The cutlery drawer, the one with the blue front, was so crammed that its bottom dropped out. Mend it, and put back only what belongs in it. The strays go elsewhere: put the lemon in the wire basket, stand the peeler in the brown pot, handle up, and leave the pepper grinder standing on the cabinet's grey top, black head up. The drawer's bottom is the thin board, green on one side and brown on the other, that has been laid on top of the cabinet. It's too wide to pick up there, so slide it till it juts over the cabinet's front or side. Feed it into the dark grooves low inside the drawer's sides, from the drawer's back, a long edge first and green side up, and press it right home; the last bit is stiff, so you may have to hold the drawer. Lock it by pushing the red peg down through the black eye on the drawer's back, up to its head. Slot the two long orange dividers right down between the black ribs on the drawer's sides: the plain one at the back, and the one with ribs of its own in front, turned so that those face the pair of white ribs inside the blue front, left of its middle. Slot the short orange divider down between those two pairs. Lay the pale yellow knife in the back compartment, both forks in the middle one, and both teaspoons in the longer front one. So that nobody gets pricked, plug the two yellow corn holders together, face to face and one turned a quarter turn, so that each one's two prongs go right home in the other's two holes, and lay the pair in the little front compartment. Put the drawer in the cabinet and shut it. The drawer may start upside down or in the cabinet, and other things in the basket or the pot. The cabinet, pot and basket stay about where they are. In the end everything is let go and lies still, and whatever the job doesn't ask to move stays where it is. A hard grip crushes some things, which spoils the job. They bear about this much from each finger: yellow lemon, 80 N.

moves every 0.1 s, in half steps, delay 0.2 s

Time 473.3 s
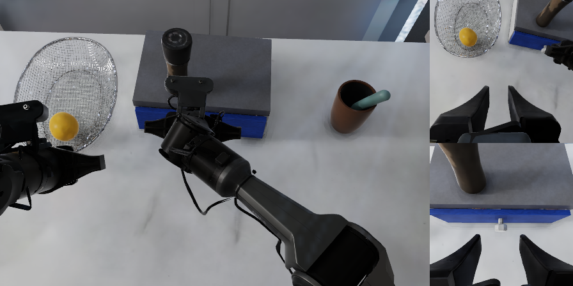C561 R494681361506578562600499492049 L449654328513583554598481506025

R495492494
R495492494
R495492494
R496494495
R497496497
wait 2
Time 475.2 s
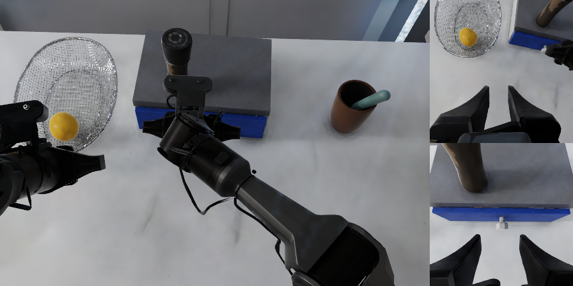C561 R494680360505579562600500492049 L449654328513583554598481506025

done
